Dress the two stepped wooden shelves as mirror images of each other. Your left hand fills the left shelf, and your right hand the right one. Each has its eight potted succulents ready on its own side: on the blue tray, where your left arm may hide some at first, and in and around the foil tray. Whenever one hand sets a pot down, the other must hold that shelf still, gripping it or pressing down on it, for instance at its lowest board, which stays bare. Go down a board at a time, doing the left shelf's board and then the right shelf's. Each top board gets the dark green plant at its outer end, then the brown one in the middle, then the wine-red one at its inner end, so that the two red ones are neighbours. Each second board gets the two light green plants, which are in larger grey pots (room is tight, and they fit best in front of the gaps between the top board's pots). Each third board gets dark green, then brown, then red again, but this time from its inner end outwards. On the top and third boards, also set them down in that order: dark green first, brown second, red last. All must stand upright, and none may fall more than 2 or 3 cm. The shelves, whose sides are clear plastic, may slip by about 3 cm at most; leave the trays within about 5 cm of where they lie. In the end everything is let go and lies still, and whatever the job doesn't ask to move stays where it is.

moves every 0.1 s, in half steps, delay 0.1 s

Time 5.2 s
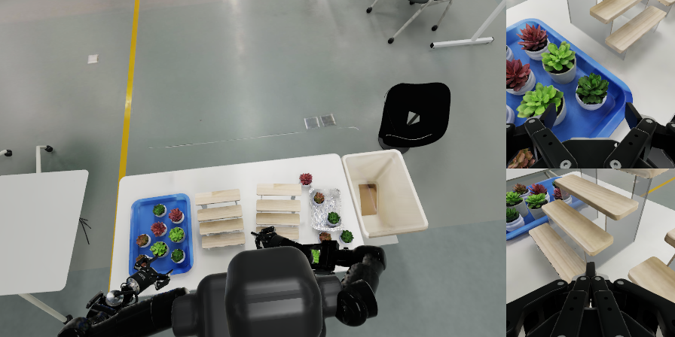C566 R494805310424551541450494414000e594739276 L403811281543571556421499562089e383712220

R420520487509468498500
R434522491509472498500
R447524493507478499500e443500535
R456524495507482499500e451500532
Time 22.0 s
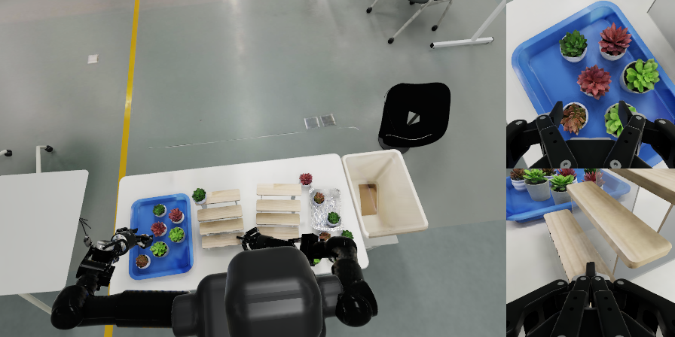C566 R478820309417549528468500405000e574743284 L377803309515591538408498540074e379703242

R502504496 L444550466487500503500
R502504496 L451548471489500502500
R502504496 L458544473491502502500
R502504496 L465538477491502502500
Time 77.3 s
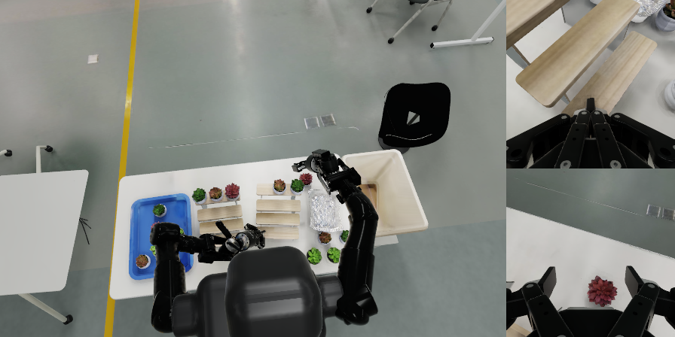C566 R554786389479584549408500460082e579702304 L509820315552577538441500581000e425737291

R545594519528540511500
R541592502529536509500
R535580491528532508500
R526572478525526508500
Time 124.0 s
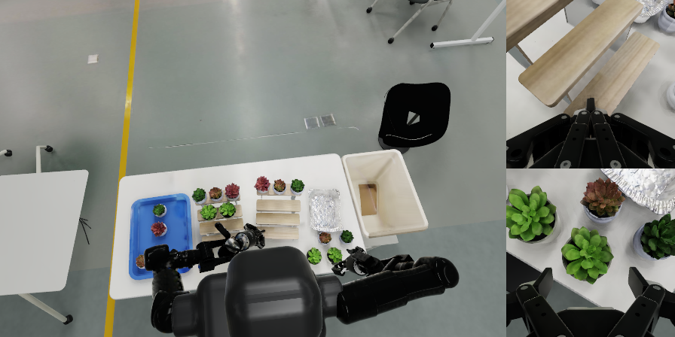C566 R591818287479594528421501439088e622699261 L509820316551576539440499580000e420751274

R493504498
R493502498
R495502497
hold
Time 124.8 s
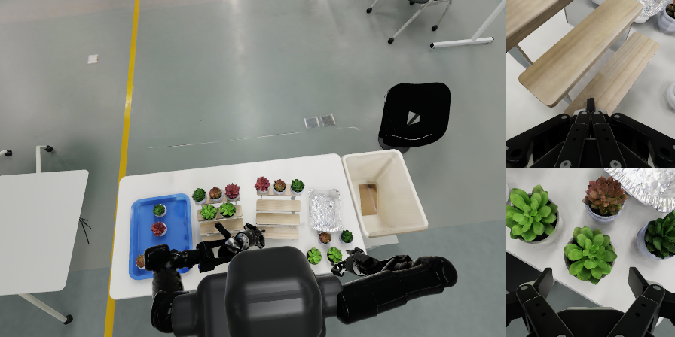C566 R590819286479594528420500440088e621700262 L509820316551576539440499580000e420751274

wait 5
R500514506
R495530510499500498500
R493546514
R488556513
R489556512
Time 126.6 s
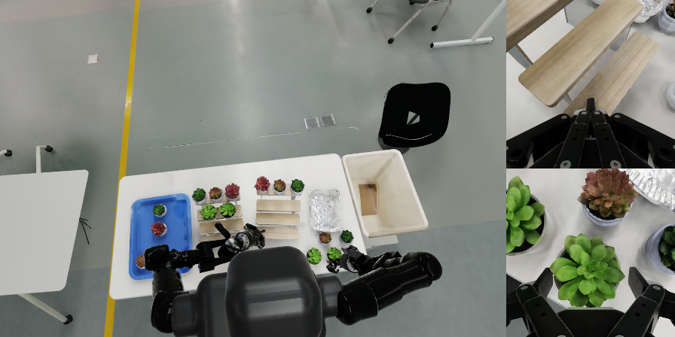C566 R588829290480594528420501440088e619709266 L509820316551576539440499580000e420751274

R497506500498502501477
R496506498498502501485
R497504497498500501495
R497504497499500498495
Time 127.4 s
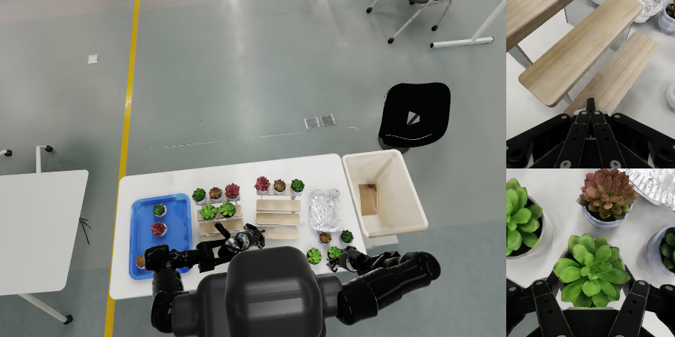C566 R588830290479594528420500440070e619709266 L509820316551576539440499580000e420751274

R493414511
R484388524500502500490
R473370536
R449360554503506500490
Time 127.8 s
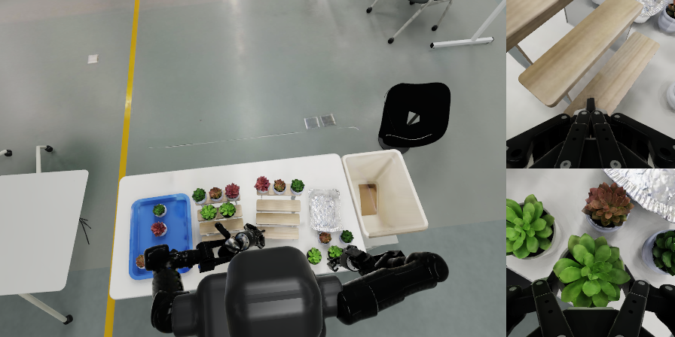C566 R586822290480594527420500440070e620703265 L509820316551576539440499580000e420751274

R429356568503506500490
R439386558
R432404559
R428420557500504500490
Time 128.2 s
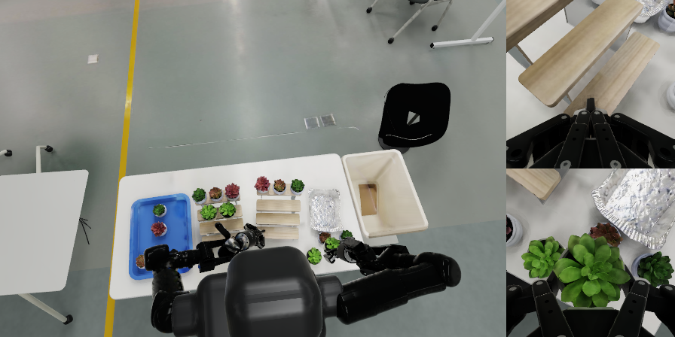C566 R580807297480594528418500443070e621695263 L509820316551576539440499580000e420751274

R419428562
R432442550
R422448551
R416452553502502499490
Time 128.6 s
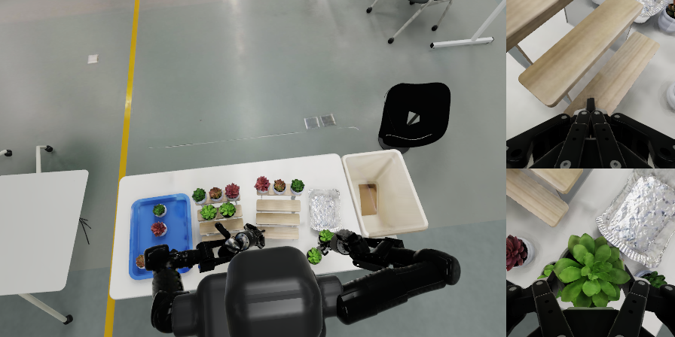C566 R572799304481594528417499444070e620694266 L509820316551576539440499580000e420751274

R408454558502504499490
R423462548
R418464549
R412466551500504500490
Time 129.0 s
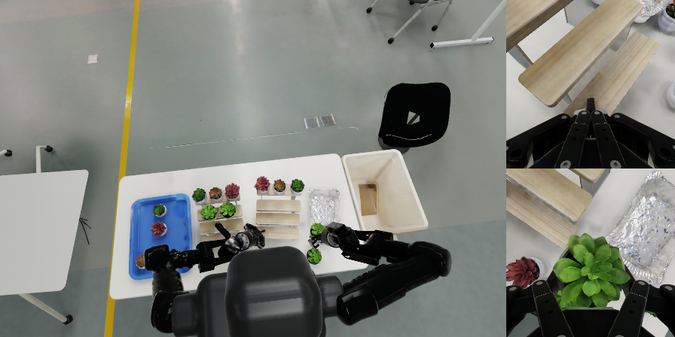C566 R563795310482594528416500446070e618697272 L509820316551576539440499580000e420751274

R402464555
R420470548e453510574
R414470547502504499490e440500583
R410470548502504499490
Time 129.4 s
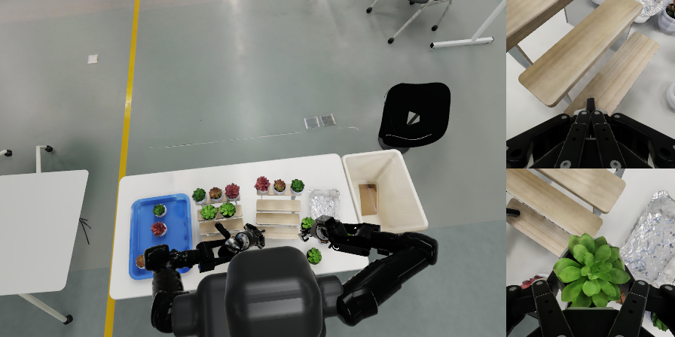C566 R554792315481594528415499447070e613699279 L509820316551576539440499580000e420751274

R402472552502506499490
R421476544502506499490
R420478548503506497490e394438591
R417478550502508496490e384438583
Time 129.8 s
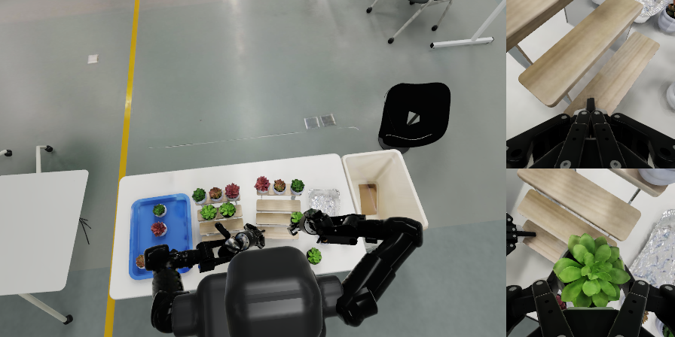C566 R543790320481594528414498448070e604697290 L509820316551576539440499580000e420751274

R408478555502508496490
R425480548503508497490
R420482551503508497490
R418486552503508497490e387458547
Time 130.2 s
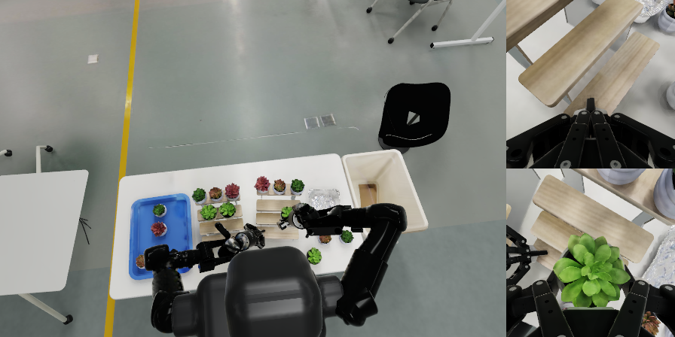C566 R532788325482594528413498451070e591691299 L509820316551576539440499580000e420751274

R415488552503506497490e385460541
R426490545503506497490
R434494543
R444500540e412472517
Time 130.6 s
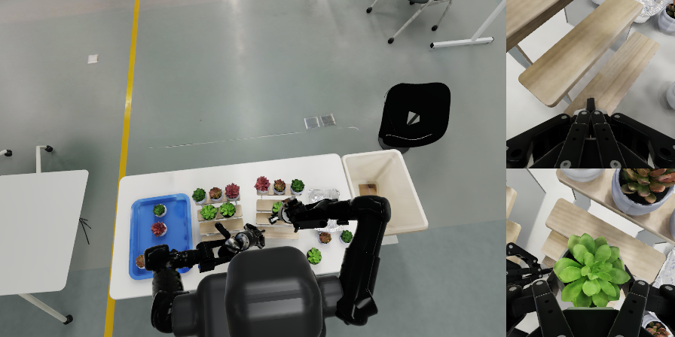C566 R524787330484594529412499453070e581688304 L509820316551576539440499580000e420751274

R452502536e420472514
R459504532503504500490
R468504530
R478506527e442474503
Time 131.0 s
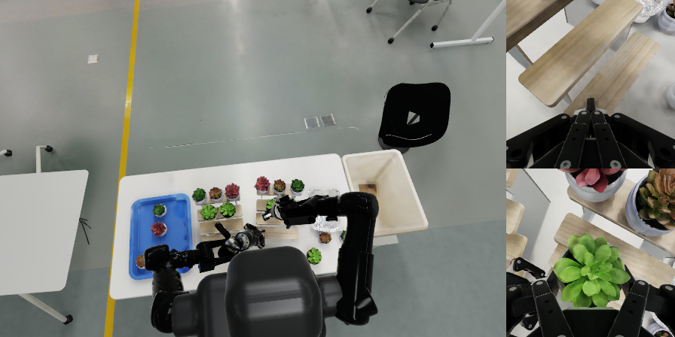C566 R517788333484594529411499454070e571686306 L509820316551576539440499580000e420751274

R485506523e445472500
R491508521
R494508521
R496510520
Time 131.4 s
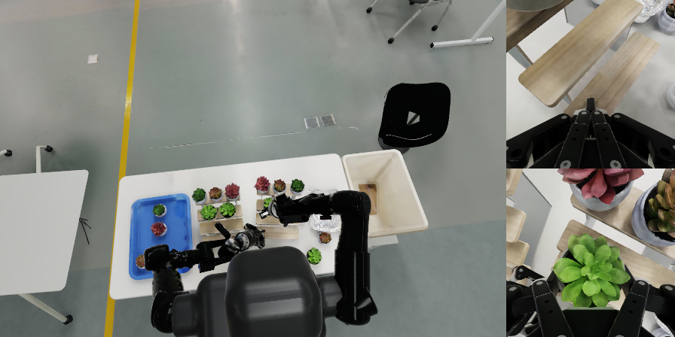C566 R516789335484594529411499455070e566684306 L509820316551576539440499580000e420751274

R497508518e462484498
R499506514e469484498
R500502513
R502498511
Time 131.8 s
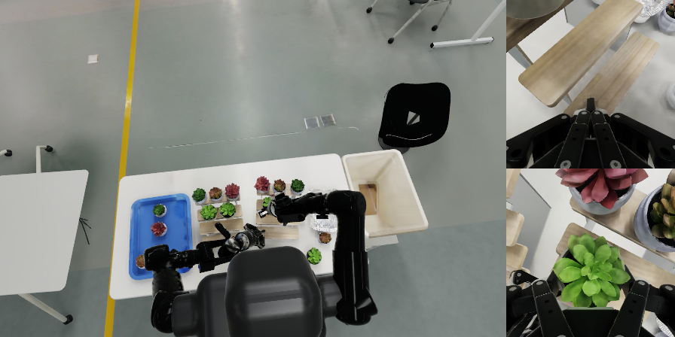C566 R515791336484594530411499455070e563683306 L509820316551576539440499580000e420751274

R502496509
R502496509
R502496506
R501496504
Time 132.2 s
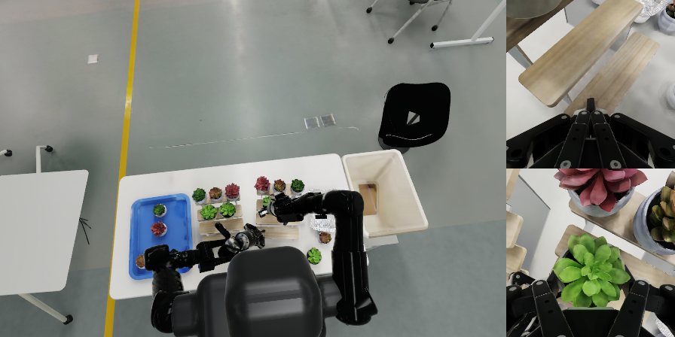C566 R515791337484594530411500455070e561682306 L509820316551576539440499580000e420751274

hold
hold
hold
hold
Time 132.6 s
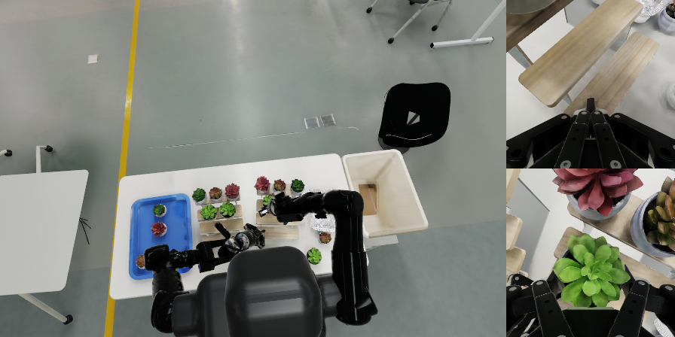C566 R515790338485594531411500455070e561681306 L509820316551576539440499580000e420751274

hold
R501506504
R499512508
R501518510
R501522510
R500520506
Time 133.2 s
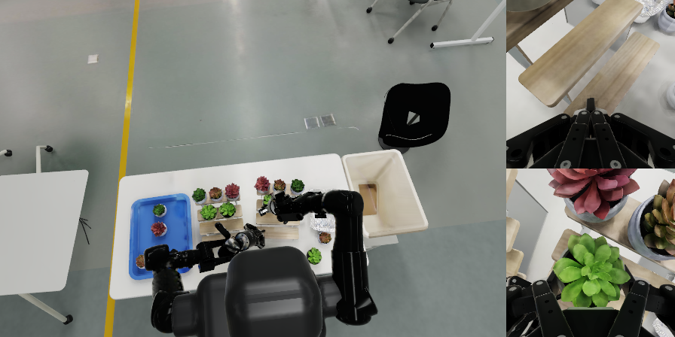C566 R515791339485594531411500455070e561682306 L509820316551576539440499580000e420751274

R500518503e484506500
R501514502e484504500
R502512499
R500508500499500498514
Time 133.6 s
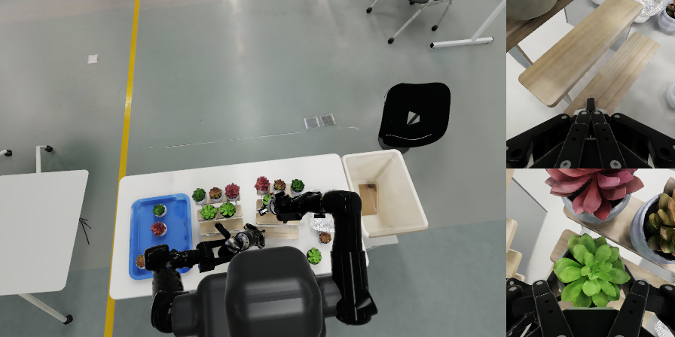C566 R515792339485594531411500455070e560683306 L509820316551576539440499580000e420751274

R500504503499500498507
hold
hold
hold
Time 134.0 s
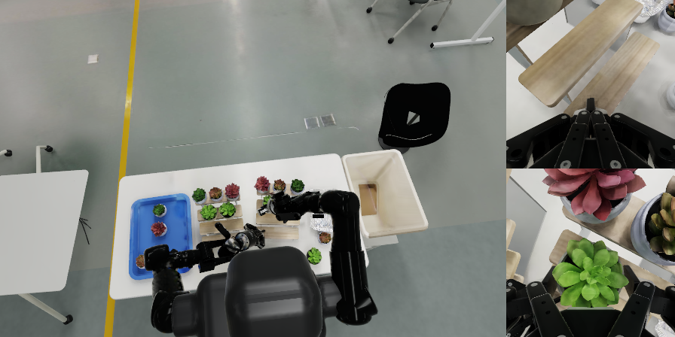C566 R515793339485594530411500455076e559683306 L509820316551576539440499580000e420751274

hold
hold
R502486493
R504472489
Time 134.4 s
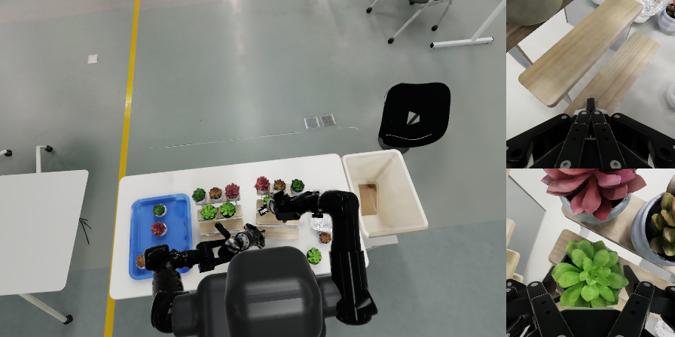C566 R515793339485594530411500455076e558683306 L509820316551576539440499580000e420751274

R510458478
R515450471501498502500
R525456455
R534466442501494502500e527446482
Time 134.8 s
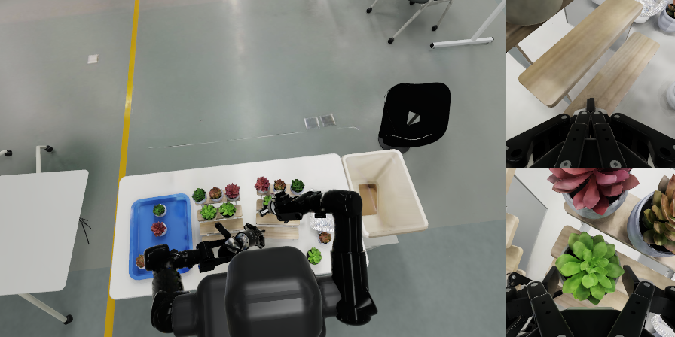C566 R516790337485594530411500455076e560680305 L509820316551576539440499580000e420751274

R548486427501492502512e527456485
R562504418501490502512
R566518414501490502508
R575530415500490503500
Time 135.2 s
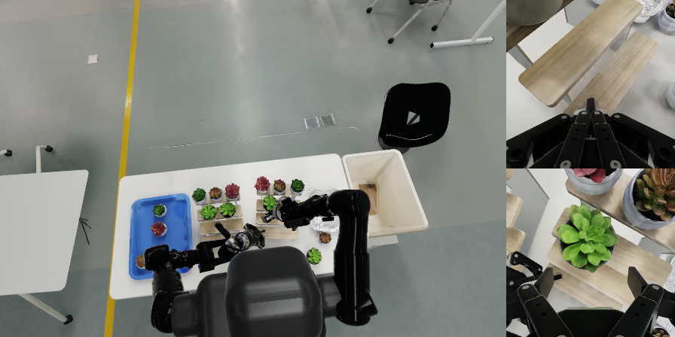C566 R521788330484594530412501452087e563675304 L509820316551576539440499580000e420751274

R580538415498490501500
R583544416498490501500e528514502
R587552415498490501500e526526506
R589556416498490501500
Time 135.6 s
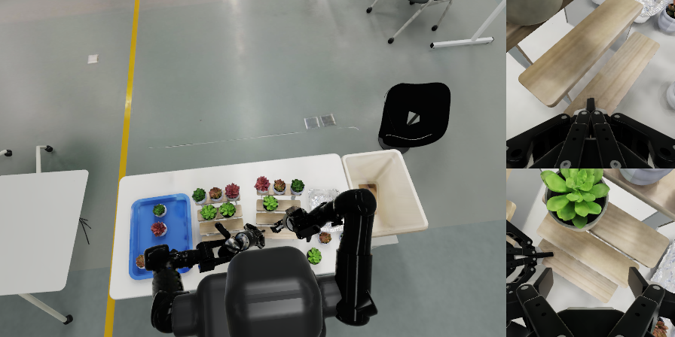C566 R530791322483594530414501449088e567675304 L509820316551576539440499580000e420751274

R590556418498492501500
R590558418497494503500
R590558418497494503500
R590558418
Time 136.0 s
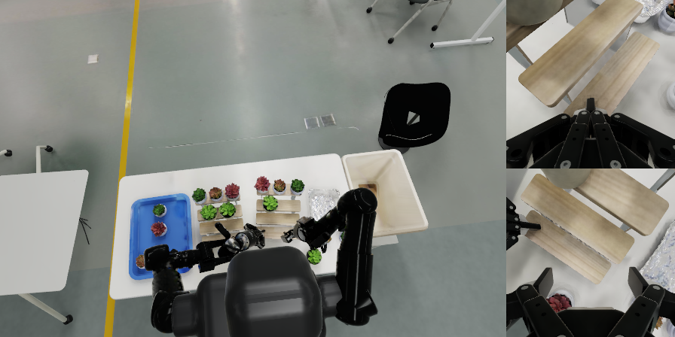C566 R542799313482594529416501445088e570680305 L509820316551576539440499580000e420751274

R590556415
R589554410e564576498
R588552409498502501500e574580492
R585548403498506501500
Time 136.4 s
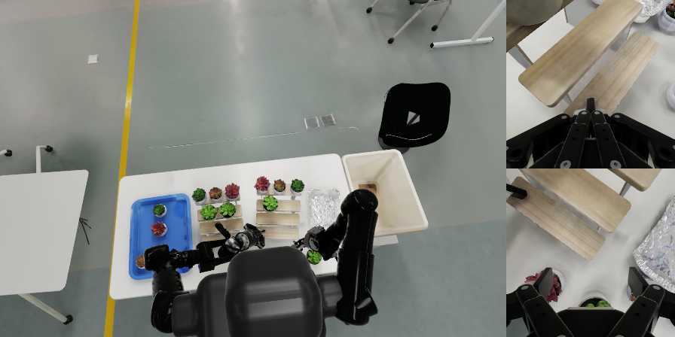C566 R552805304482594528417501444088e575687305 L509820316551576539440499580000e420751274

R580542400498508501500
R574536402498510501500
R559528415498510501500e577564471
R550524423500510503500e579558466
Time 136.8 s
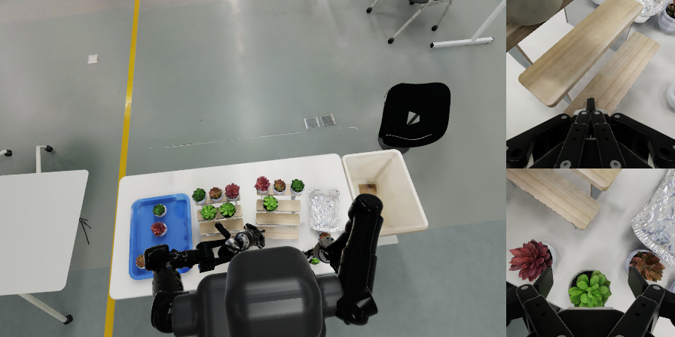C566 R561810295482594529416501446088e582696304 L509820316551576539440499580000e420751274

R539520432500510503500
R531518441500510503500
R525514449500510503500e567538461
R519512457498508501500e566530460
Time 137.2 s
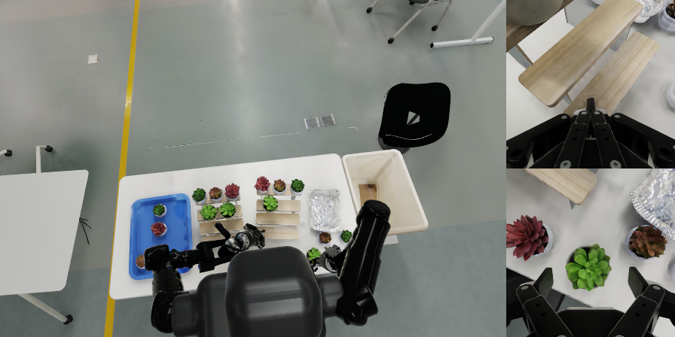C566 R566812288483594529415501448088e589701300 L509820316551576539440499580000e420751274

R512514471498506501500
R507514481
R504516489e548520464
R502518493e548520464
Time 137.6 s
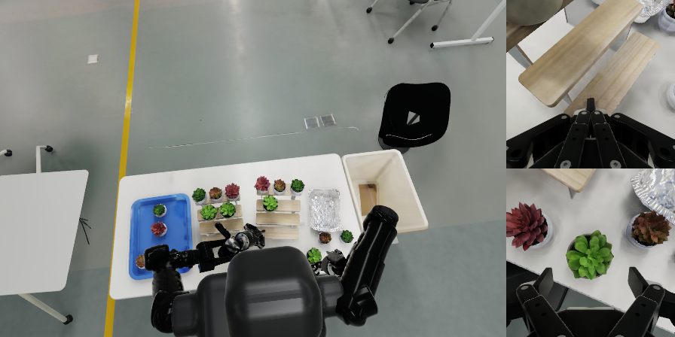C566 R567813285483594529414500449088e594704297 L509820316551576539440499580000e420751274

R502518496
R500518497
R502514499e539516466
R500510497e533514471
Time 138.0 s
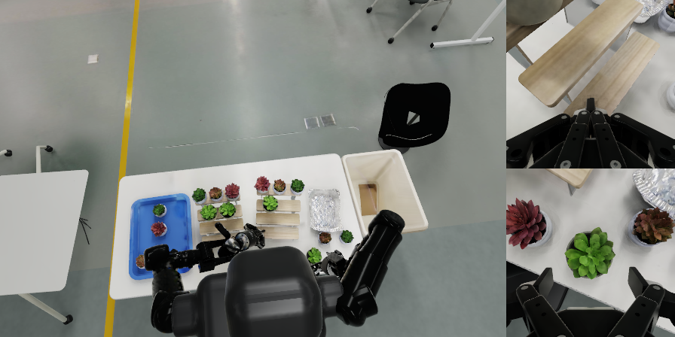C566 R567816284483594529414500450088e599705294 L509820316551576539440499580000e420751274

R502506499
R502504499
hold
hold
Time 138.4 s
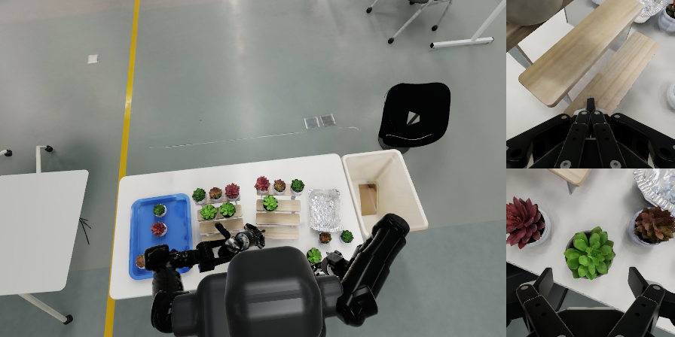C566 R567816284483594529414500450088e601706292 L509820316551576539440499580000e420751274

hold
hold
hold
hold
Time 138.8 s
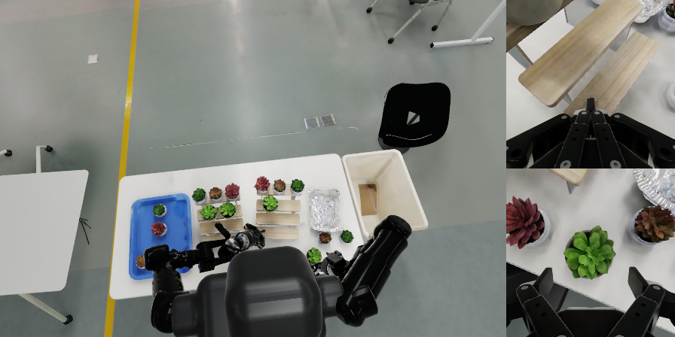C566 R567817284483594529413500450088e602706291 L509820316551576539440499580000e420751274

hold
hold
R495514504501502502500
R492532509
R490548513
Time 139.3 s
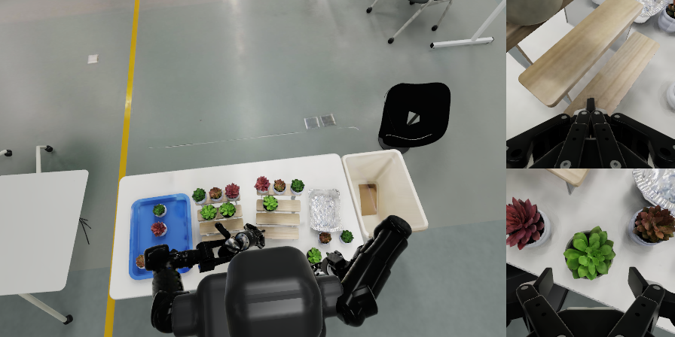C566 R567817284483594529413500451088e602707291 L509820316551576539440499580000e420751274

R484558519e492550491
R484556519e495550488
R485554516
R488544513
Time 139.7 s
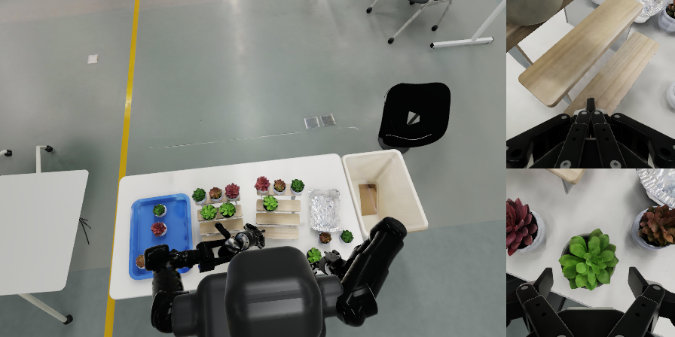C566 R566823286483594530413500451088e601711291 L509820316551576539440499580000e420751274

R491538511
R491530508
R494524505e502522487
R495518504e504516489
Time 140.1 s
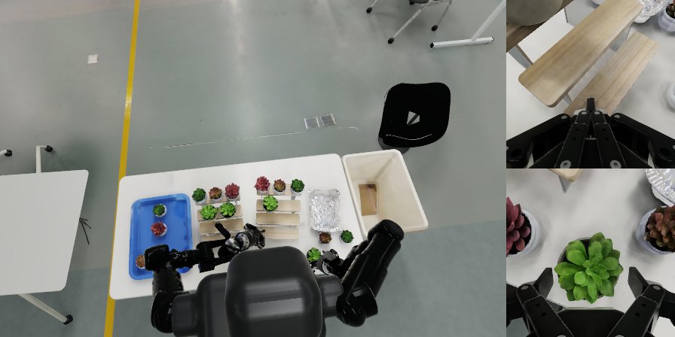C566 R565827288483594530413500451088e601715290 L509820316551576539440499580000e420751274

R496512501
R497508503500500500477
R498504501500500500477
R498502501500500500485
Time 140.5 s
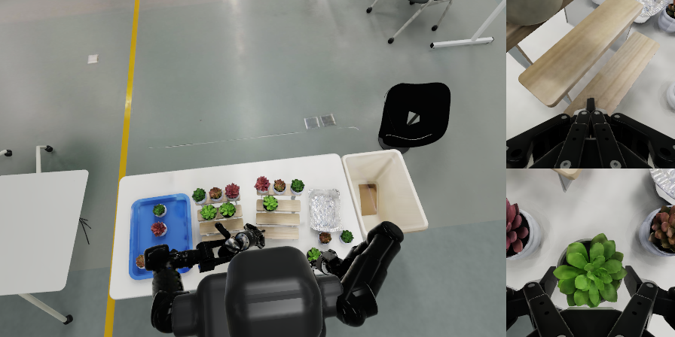C566 R565828288483594530413500451075e601716289 L509820316551576539440499580000e420751274

R500502500500500500495
R500502500500500500495
R500502500500500500495
R500486500500500500488
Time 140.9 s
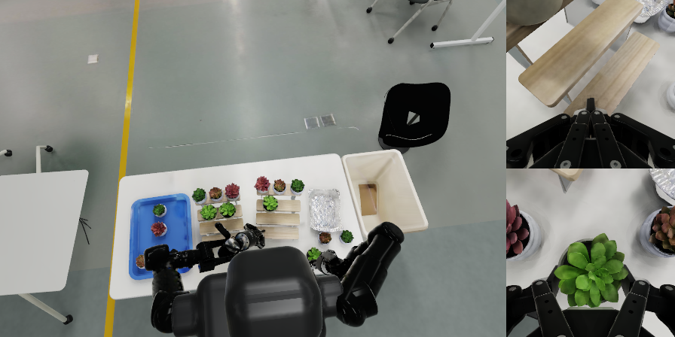C566 R564829288483594530412500452070e601716288 L509820316551576539440499580000e420751274

R500468500
R495442512500498500490
R489418528502496499490
R479398552502494499490
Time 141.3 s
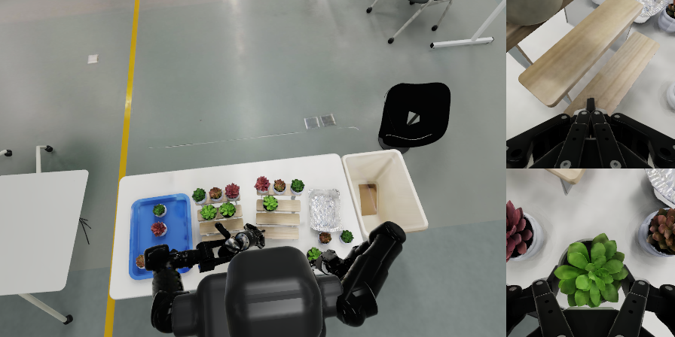C566 R564826288483594530412499452070e602714289 L509820316551576539440499580000e420751274

R469384574500492500490
R457370595500492500490
R448362608500494500490
R452388589
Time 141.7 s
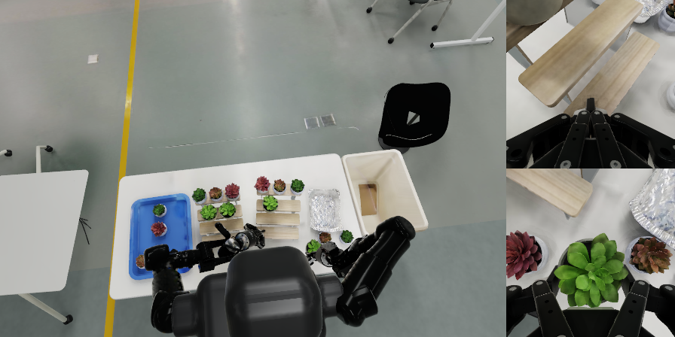C566 R561812298483594530414500449070e603702290 L509820316551576539440499580000e420751274

R446384591
R440380596
R432376614498504501490e462394517
R442400592e460412518
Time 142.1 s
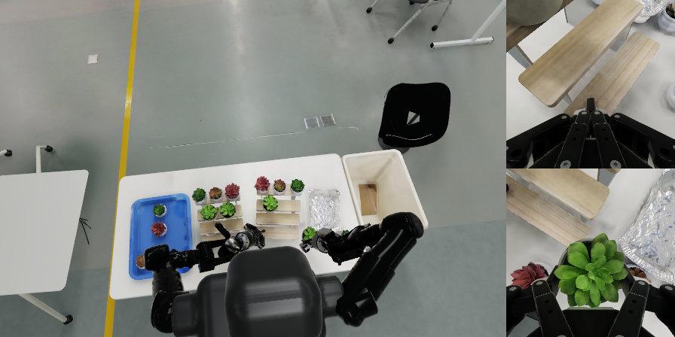C566 R556800309483594530414501449070e602690292 L509820316551576539440499580000e420751274

R436400600500506503490
R435418603500506503490
R435432606501508502490
R438446600501508502490e432454532
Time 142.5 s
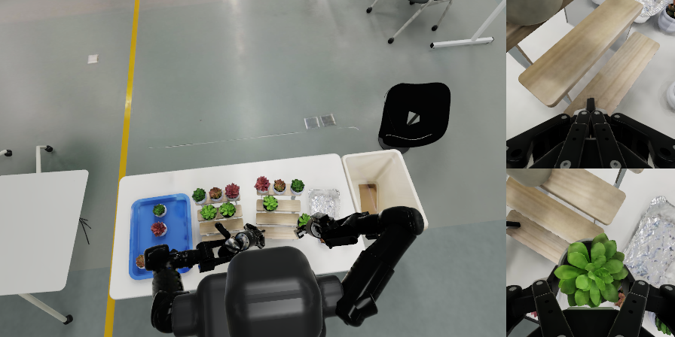C566 R550790320484594530413500452070e597682294 L509820316551576539440499580000e420751274

R450460580501506502490e438462526
R454474569501506502490
R460488558
R468498551
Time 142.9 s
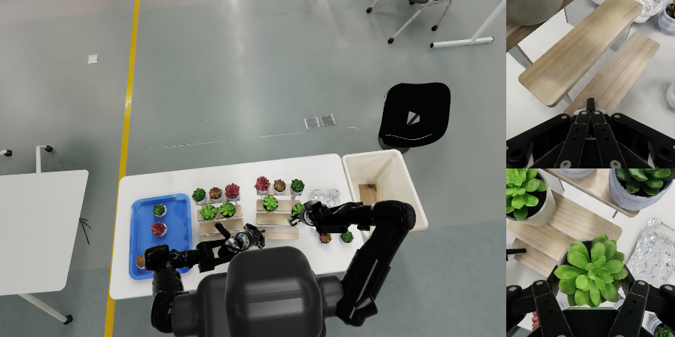C566 R545787328484594530411500454070e592679297 L509820316551576539440499580000e420751274

R471502546
R473502539500502500490e454492521
R475504532e457492518
R478506524
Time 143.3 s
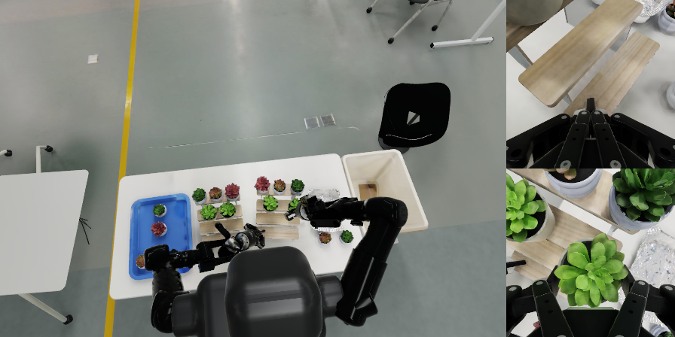C566 R541788333485594530411500455070e587679299 L509820316551576539440499580000e420751274

R486506520
R486506517
R487508516
R489508515
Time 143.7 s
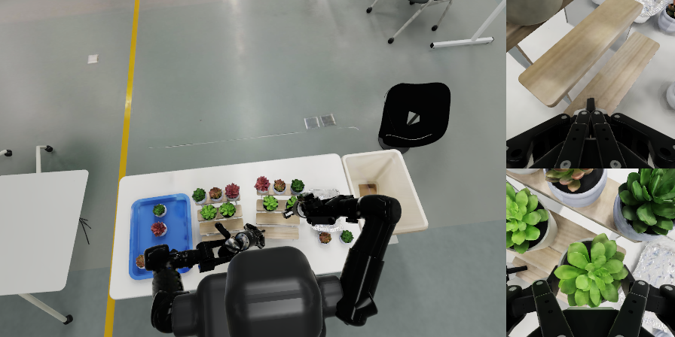C566 R540789335485594530411500455070e584679301 L509820316551576539440499580000e420751274

R491506511e477496507
R495506507e481496506
R497504503
R498500504
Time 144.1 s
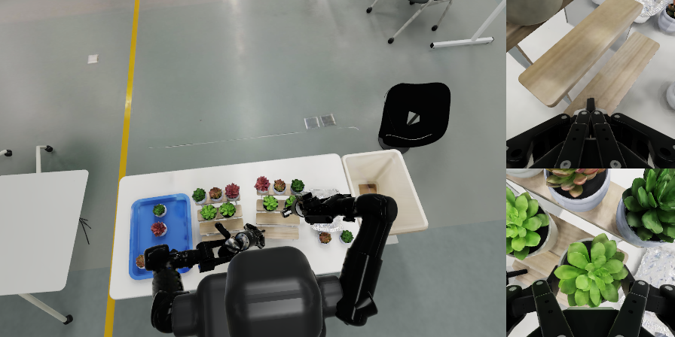C566 R539790336485594530411500455070e582680302 L509820316551576539440499580000e420751274

R498496507
R500496506
R498496504
R500496503
